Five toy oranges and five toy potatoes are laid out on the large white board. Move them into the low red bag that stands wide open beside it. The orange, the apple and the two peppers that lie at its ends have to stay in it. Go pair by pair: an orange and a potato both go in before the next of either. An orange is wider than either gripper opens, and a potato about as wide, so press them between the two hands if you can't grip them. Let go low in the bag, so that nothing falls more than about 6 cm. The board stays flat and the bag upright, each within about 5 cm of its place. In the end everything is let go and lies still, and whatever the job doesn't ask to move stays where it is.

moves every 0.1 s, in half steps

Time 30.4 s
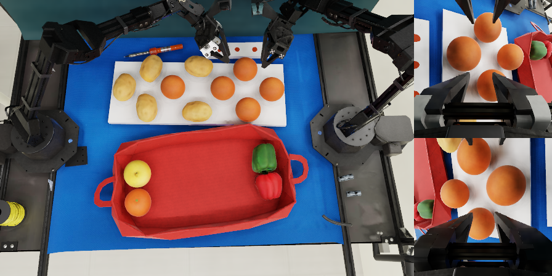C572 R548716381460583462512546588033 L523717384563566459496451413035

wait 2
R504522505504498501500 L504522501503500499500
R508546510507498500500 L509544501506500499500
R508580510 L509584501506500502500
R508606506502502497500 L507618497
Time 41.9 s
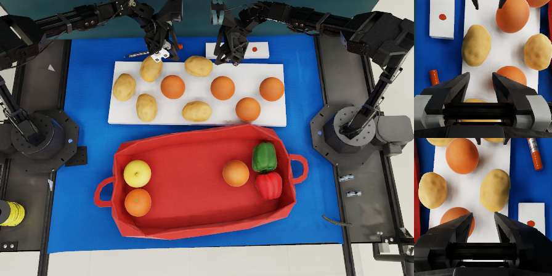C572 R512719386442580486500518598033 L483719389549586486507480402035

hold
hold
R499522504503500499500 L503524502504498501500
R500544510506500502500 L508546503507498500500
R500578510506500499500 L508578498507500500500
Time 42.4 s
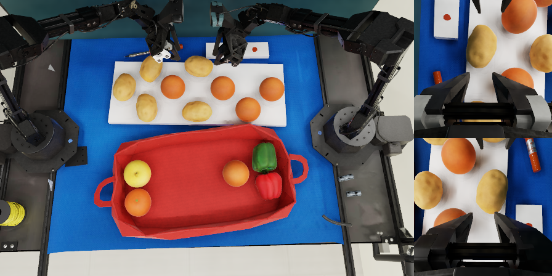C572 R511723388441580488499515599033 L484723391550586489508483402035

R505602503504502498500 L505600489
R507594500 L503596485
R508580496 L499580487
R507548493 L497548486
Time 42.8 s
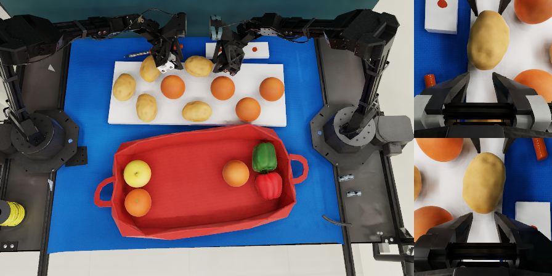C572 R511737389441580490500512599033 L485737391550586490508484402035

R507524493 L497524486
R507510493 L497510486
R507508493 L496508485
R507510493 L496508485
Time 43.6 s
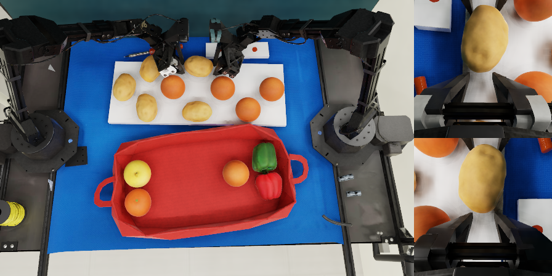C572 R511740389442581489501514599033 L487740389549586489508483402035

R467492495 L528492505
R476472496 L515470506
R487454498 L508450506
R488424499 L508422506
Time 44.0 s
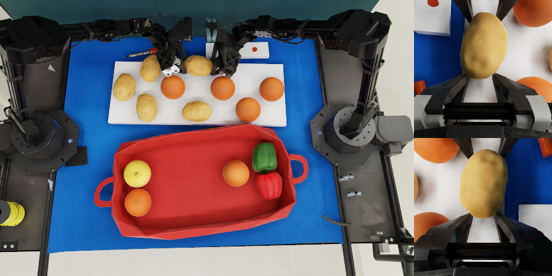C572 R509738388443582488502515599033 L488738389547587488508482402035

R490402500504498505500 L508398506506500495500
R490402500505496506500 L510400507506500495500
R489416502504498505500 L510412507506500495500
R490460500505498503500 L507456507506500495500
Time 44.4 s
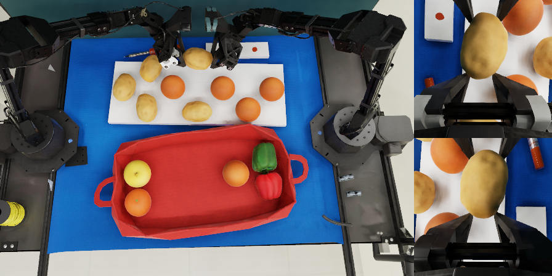C572 R509727388443581488501516599033 L488727389548587488508482402035

R489494502505498503500 L508494506506500495500
R490502500504500505500 L508502506505500496500
R491500499 L508498503
R491496496 L507496500
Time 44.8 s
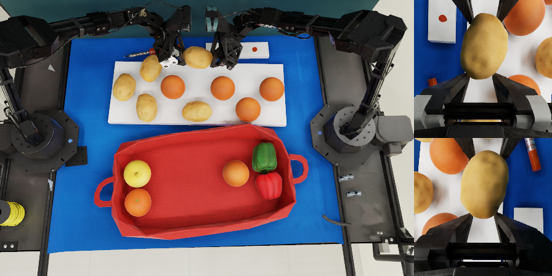C572 R509727389442581489500514599033 L488728390548587490508484402035

R491496496 L508496498
R492496494 L508496498
R493496496 L508496498
R493496496 L508494498
R493496496 L508494498
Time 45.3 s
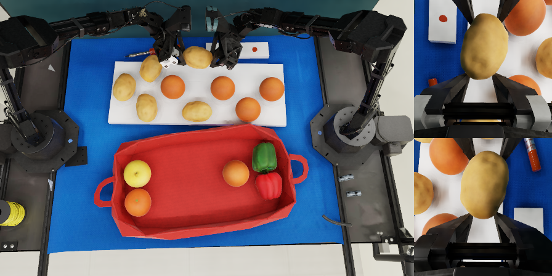C572 R509727389442581489501514599033 L488728390548587490508484402035

R493496496 L507496497
R495496497 L507496497
R495496497 L507496497
R495496497 L506496499
R495496497 L507496497
R495496497 L507496497
R495496497 L507496497
R495496497 L507496497
R495496497 L507496497
R495496497 L507496497
R493482496 L507480497
R491468496 L509466497
R491438492 L510434492
R493408488506496502500 L512408489
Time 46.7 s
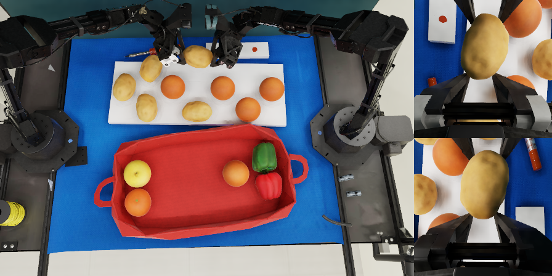C572 R509723388443581488502516599034 L488724389548587489509482402035

R504410447512492503500 L523408448513500495500
R516430409519490503500 L533426409519496494500
R523462373521488502500 L540458370522496496500
R525482360522486500500 L542478357524498497500
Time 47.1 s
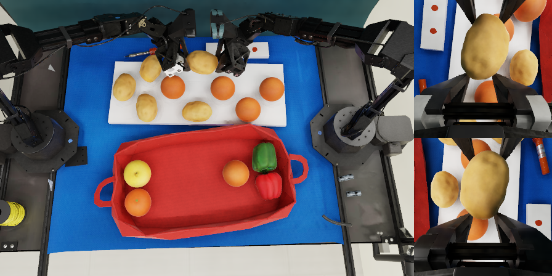C572 R513714374443582494498507600034 L493715375548587498514490401035

R528492359523486501500 L543486355524498497500
R528492362522488503500 L543486358525498495500
R529492365522488503500 L542484364526498494500
R529492372524488504500 L541482368529498493500
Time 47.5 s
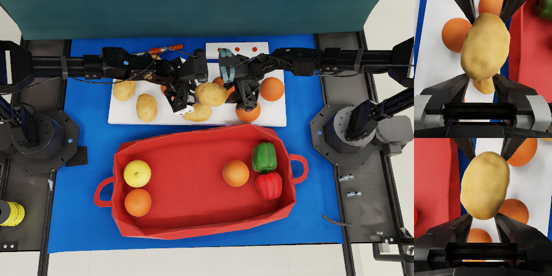C572 R520714350445583499492496600034 L500716349547588509519500402035

R528492381524488504500 L541482376529498493500
R528496388524488504500 L540482384527498492500
R526506404519492503500 L540494402521502495500
R527520414516494501500 L538506412517502497500
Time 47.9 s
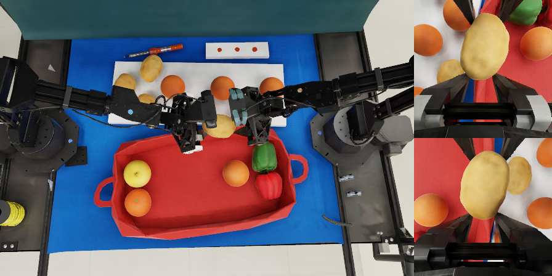C572 R525714328444583504488487598034 L505716326548586519521509403035

R519540436513494502500 L532530435512502496500
R514558454511496502500 L527546453509502497500
R506570480509496501500 L521558480508502498500
R503576499507496500500 L516562498507502497500
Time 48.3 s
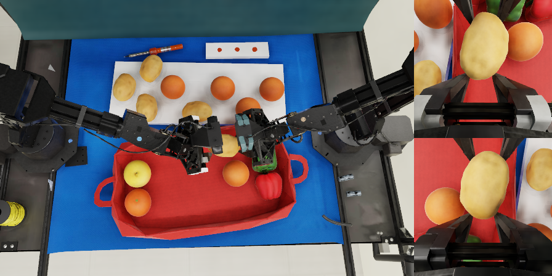C572 R528724319443582506487484598034 L508725317548585521522512403035

R499570512506498499500 L512556511505502496500
R495564514 L509552516505502496500
R497554515 L507542514505504496500
R495546514504496501500 L507536514505504496500
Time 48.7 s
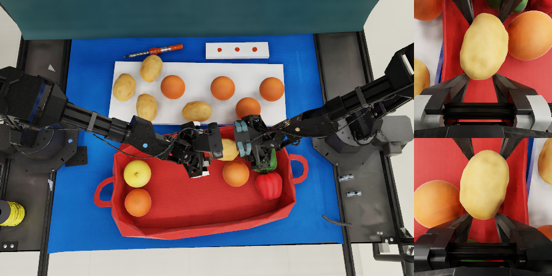C572 R528734319444582506487484598034 L508735317548585521522512403035

R497536515504496501500 L509526516505504496500
R496528517506496502500 L508520517507502497500
R505516518506498502500 L497508515506502499500
R515508520506498499500 L487502513
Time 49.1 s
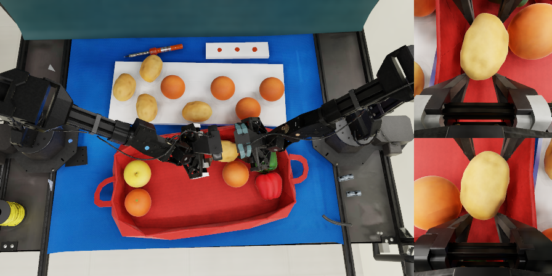C572 R528737318442581505487484598034 L508739317548585521521512403035

R524496521507498497500 L480490511
R530486523 L476474510
R521490519 L484472513
R512498515 L492478516
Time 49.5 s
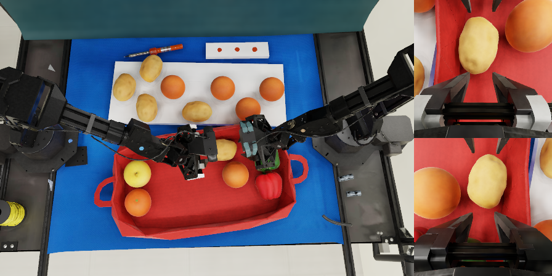C572 R532735319442582506486483597033 L506737316549585520520512403035

R507506514 L496488517
R505506513 L496488517
R505506513 L496488517
R505506513 L496488517
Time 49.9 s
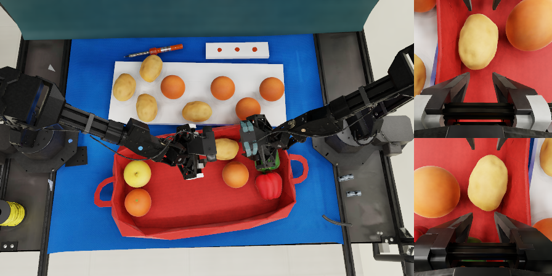C572 R532735320443582506486483597033 L505737316549585521520513403035

R503504514 L499492516
R503504509 L500494510
R503504507 L499498509
R502504504 L500498507
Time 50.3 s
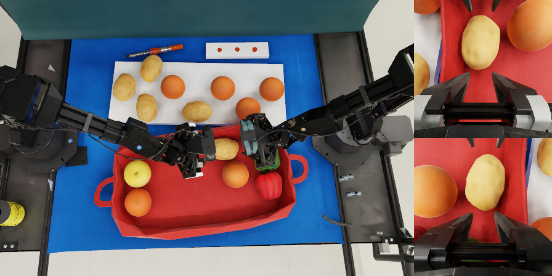C572 R532735321443582507486482597033 L505736317549584522520514403035

L499500504
L501500503
R502502504
hold
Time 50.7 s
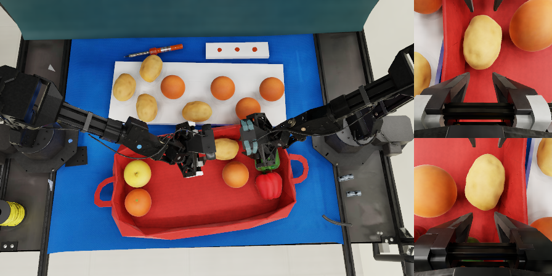C572 R532735321443582507486482597033 L505736318549584522520514403035

hold
hold
hold
R500480500 L500478500
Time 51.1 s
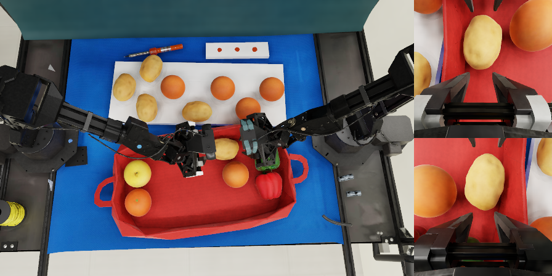C572 R532735321443582507486482597033 L505736318549584522520514403035

R500458500 L500458500
R492416504494502501500 L498418503497498498500
R479382505489504505500 L499386509495496497500
R461400522479502505500 L471398543481490499500
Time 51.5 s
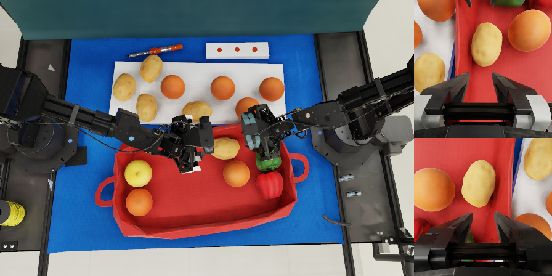C572 R533726324445583508482479596033 L503725319548585522520514403035

R449432536474500509500 L474442538483490500500
R433452559468500507500 L453466565474484502500
R436458551472502510500 L464490539482492505500
R419468573464498510500 L450494560475488505500
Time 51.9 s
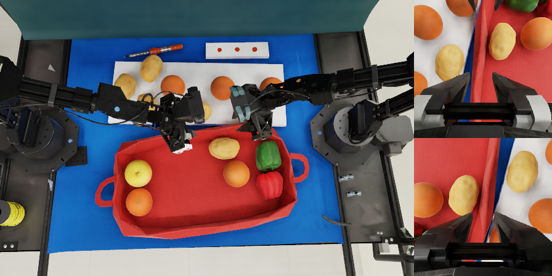C572 R525718334445583493476492597033 L496715328546588514527501404035

R399472591459490511500 L430506578468484507500
R386476621453492512500 L414504601461478507500
R382474628452490513500 L411504609457476507500
R387474619456488511500 L415504600457476507500
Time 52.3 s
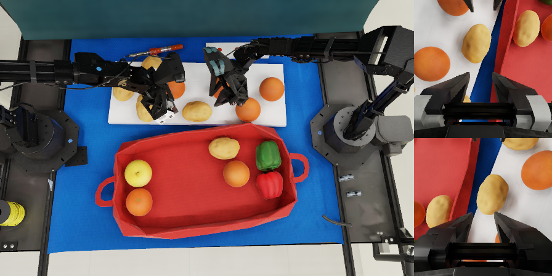C572 R508718354444576468468516593033 L481714346542591500537483408035

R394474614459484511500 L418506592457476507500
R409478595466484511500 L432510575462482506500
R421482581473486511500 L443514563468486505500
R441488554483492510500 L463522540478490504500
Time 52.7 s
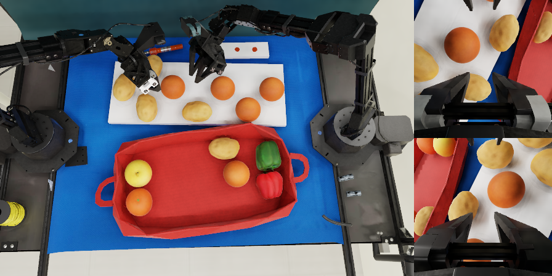C572 R495719369446567450461533586033 L470714359540591488546469417035

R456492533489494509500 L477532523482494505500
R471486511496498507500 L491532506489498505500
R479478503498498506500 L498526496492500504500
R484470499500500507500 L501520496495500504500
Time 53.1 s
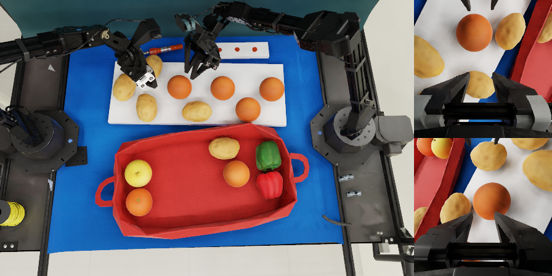C572 R492722374447564445459537583033 L467715362540590485549465420035

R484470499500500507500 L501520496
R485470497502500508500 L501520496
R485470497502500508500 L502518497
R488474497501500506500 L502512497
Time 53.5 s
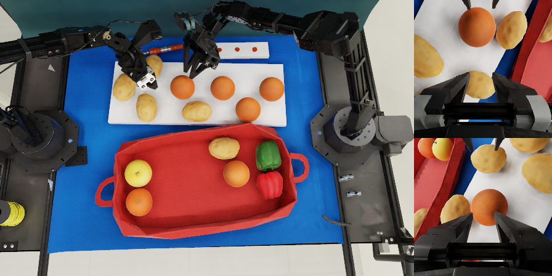C572 R491720374446563445458537583033 L467717362539591484549464420035

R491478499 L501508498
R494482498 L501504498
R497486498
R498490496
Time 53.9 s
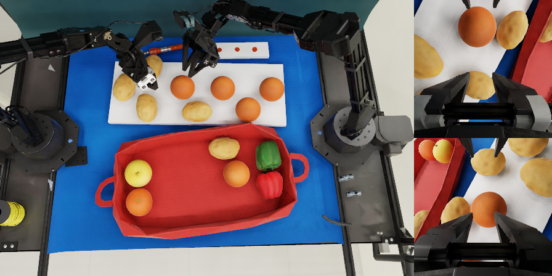C572 R490719374445563445458536583033 L467717362539591483549464421035

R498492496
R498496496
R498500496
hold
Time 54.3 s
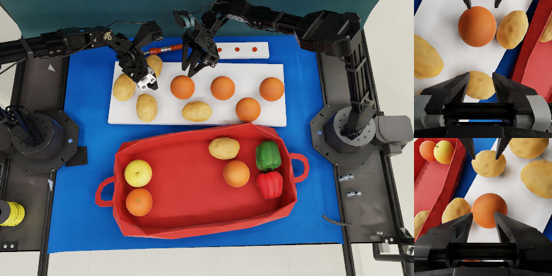C572 R490718374445563445458536583033 L467718362539591483549464421035

hold
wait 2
R514504500505496496500 L518504498506496495500
R526508501510492492500 L534508496510490490500
R539534500515486488500 L547532491513488487500
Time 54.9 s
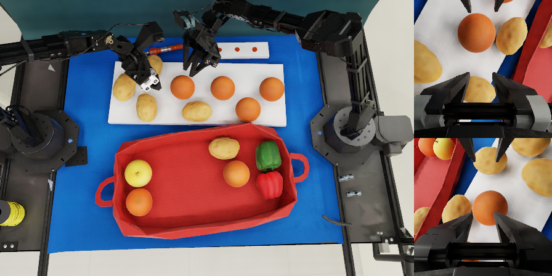C572 R492718374448566446456533583033 L470719362543590488550466421035

R546560500516484484500 L553554490516486487500
R534584499511490488500 L536576493510490492500
R520598499504496491500 L517584497503494495500
R511598498500498493500 L502576501
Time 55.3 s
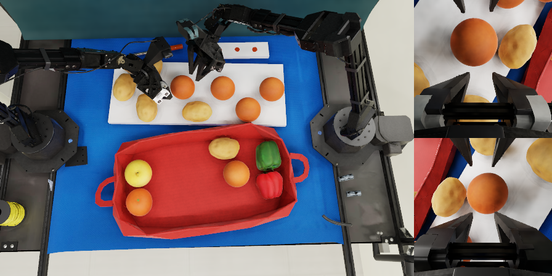C572 R495728375453572449453528583033 L476732360548588495552468421035

R511588495497498493500 L499560502
R510560492496498495500 L499534502
R510540492496500495500 L499514502
R510530492496500495500 L497504501
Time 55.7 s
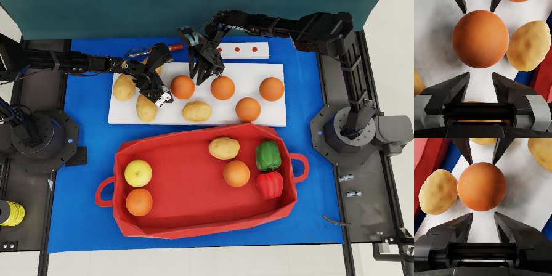C572 R496734375453572449453528583033 L476737361548588496553467422035

R510528492496500495500
R510526492496498495500
R510526492496498495500
R497520486 L510502510
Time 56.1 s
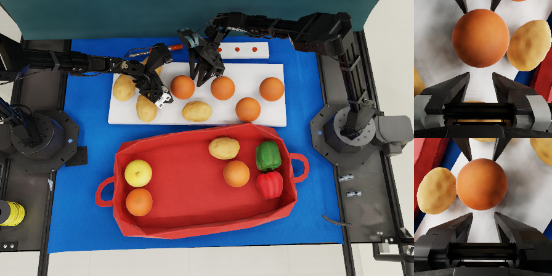C572 R496736374454572448453530583033 L476738361547588495553467422035

R484514482 L523500516
R478506483 L528494519
R477498487 L526490518
R485474497 L515472513
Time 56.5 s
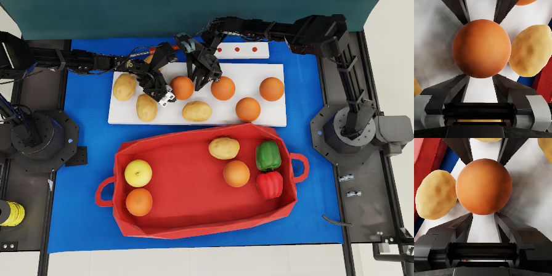C572 R494738371456572447453532582033 L478739362546589495553468422035

R490454500 L512454511
R492426502 L510426510
R491402503 L510406510503500495500
R491402503504498505500 L510408510503500495500
